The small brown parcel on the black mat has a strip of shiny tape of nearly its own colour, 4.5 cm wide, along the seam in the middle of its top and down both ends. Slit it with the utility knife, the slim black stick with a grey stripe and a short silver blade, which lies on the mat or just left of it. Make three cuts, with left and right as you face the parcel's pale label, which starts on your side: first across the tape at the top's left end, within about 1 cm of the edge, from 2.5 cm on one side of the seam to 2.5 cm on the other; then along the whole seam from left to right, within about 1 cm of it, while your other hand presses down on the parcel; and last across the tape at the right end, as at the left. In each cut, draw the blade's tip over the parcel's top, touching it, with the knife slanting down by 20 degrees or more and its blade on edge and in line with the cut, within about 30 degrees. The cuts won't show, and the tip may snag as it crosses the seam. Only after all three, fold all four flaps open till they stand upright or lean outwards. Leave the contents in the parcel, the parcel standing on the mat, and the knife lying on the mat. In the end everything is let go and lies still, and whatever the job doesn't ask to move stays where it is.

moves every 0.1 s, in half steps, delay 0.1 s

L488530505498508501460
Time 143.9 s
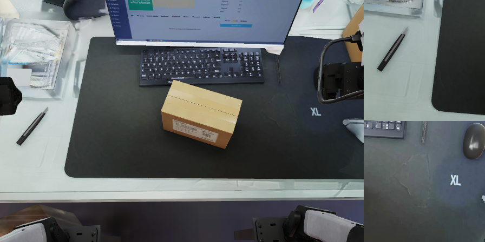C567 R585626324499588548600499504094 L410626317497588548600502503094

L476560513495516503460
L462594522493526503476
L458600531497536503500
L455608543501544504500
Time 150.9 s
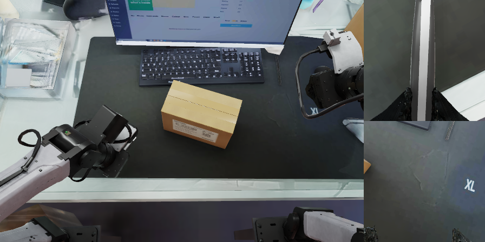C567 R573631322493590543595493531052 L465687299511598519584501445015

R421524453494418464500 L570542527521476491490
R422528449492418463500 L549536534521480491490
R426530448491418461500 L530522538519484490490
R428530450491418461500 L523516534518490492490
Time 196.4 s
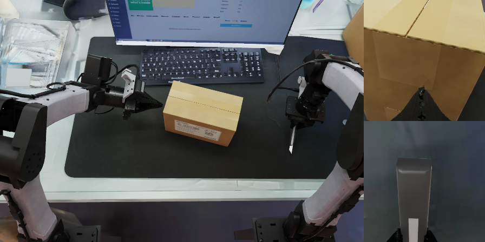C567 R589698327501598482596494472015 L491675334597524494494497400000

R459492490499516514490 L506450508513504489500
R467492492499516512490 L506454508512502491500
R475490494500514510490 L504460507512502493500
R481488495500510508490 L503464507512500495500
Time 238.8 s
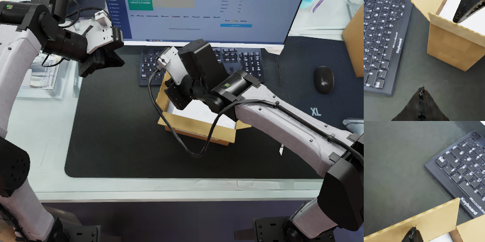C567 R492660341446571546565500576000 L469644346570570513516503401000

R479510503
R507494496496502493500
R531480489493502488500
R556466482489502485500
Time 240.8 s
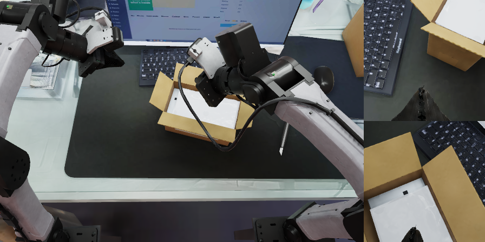C567 R511646335452577543566499575000 L469644346570570513516503401000

hold
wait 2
R530496493501500502540 L489496495500500500540
R559488485503500505540 L475492492500500500540
R596476475506500508540 L460486486500500500540
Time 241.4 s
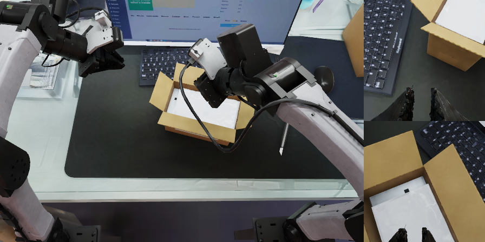C567 R513647334452577542566500575025 L469644346570570513516503401027

R614462471510498511540 L447480481500500500540
R622468463510496509540 L459480480502502500540
R623480457506492508530 L479476483502504499528
R622500455501490504513 L497474485505506497512
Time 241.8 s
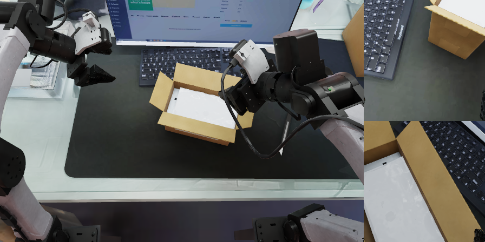C567 R534641331450572549569499572084 L462645346569571513518501402085

R620510452498488501505 L501474488507504497505
R617520447496484501500 L504472491507504497500
R616522443496482501500 L502472492507504497500
R569518452497480503500 L502474492507502497500
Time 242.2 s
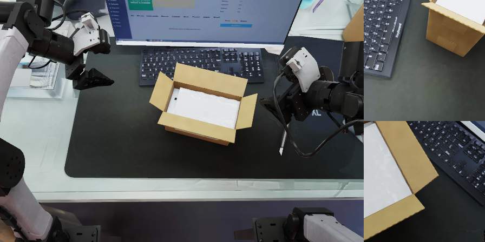C567 R558641326452571551572498569092 L462645345569571512517501401093

R517512463497480503500 L503478497507502497500
R479506477497478505500 L502482499
R480504487497486505500 L501492502
R486504490497492505500
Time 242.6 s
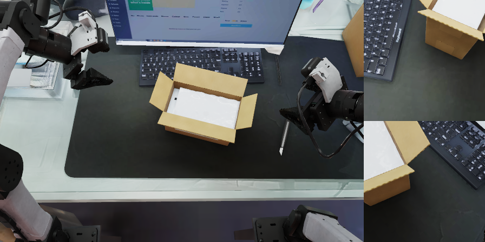C567 R566642322450571549568497573092 L462641344570570514516504401093

R487502495497494505500 L500504502
R491504496495496505500 L500504502
R494504499495498505500 L500504502
R498504500 L500504502
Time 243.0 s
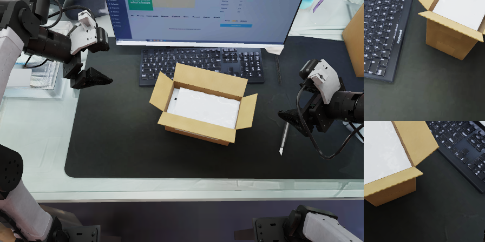C567 R564642320447571547566499575092 L462641344570570514516504401093

L500504502
L500504502
L500504502
R503500503 L500504502
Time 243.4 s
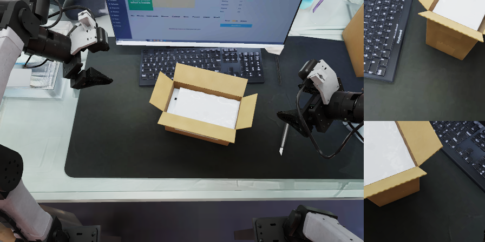C567 R564643320446571546566501575092 L462641344570570514516504401093

L500504502
L500504502
L500504502
L500504500
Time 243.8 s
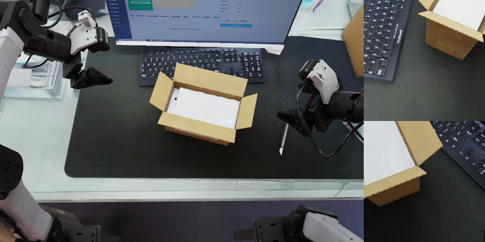C567 R564643320446571546566501575092 L462641344570570514516504401093

L502504500
L500504502
L500504502
L500504502
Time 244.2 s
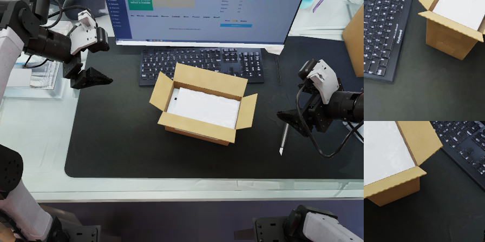C567 R564643320446571546566501575092 L462641344570570514516504401093

hold
L500504502
L500504502
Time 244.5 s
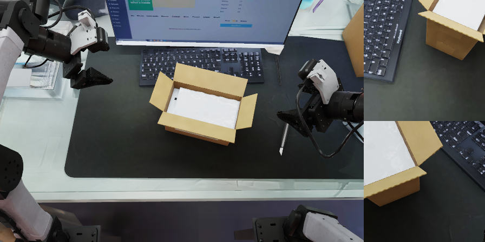C567 R564643320446571546566501575092 L462641344570570514516504401093

done
